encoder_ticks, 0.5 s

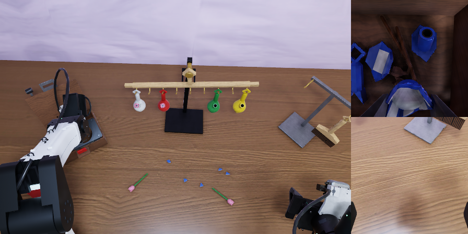R joints -18 24 28 -43 -5 -4, 203 -299 184, 76 -15 -63, -20 -98 0, 96. L joints 9 113 71 -28 -8 -19, 415 351 48, 31 19 -93, 51 -86 0, 41. Camera 66 59 849, 47 -1 -88, 1 -100 2
1846,2326,2371,1561,1997,2006,96,2156,3338,2851,1734,1957,1836,41

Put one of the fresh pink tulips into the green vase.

1846,2326,2371,1561,1997,2006,96,2156,3338,2850,1734,1960,1836,53
